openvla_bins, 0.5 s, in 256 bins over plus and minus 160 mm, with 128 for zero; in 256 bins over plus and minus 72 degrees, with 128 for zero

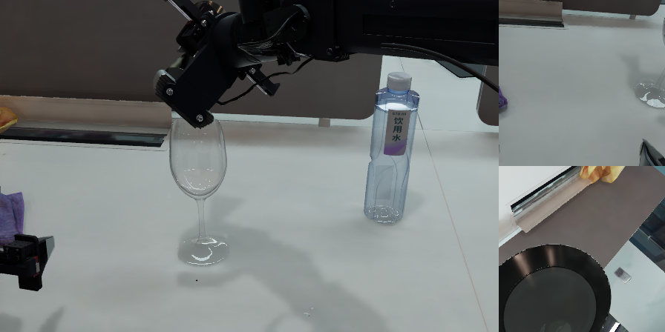R -70 -141 769, -56 -2 83, -67 -59 -46, 18. L -279 88 738, 32 -21 92, 95 6 -32, 88. Camera 532, 0 -88 -47

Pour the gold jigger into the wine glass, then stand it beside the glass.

128 128 128 70 125 212 0 128 128 128 128 128 128 255
